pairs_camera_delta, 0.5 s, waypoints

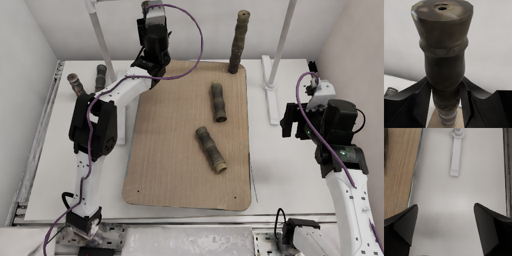R 305 -23 830, -8 -49 87, 100 -7 6, 80. L -140 -340 969, -25 -83 49, 97 -21 14, 36. Camera 961, 1 -50 -87

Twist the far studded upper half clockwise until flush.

R: position x=+0 y=+1 z=+0 rotation rx=+0.0 ry=-0.1 rz=-0.1 grip=+1 | L: position x=+13 y=+0 z=+1 rotation rx=+0.2 ry=+8.0 rz=+14.1 grip=-7
